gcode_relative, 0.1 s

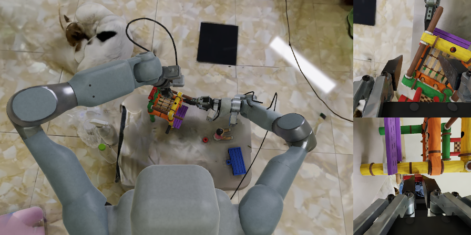R 527 -53 93, 15 99 0, 0 0 100, 12. L 523 5 223, 22 -26 -94, -97 -3 -22, 55. Camera -4 -2 1285, 35 -1 -94, -1 -100 0

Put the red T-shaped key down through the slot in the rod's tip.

T1 G91 G1 X0.1 Y0.0 Z-1.2 A0.0 B0.0 C0.0 S0.0
T2 G91 G1 X0.0 Y0.0 Z0.0 A0.0 B0.0 C0.0 S55.3
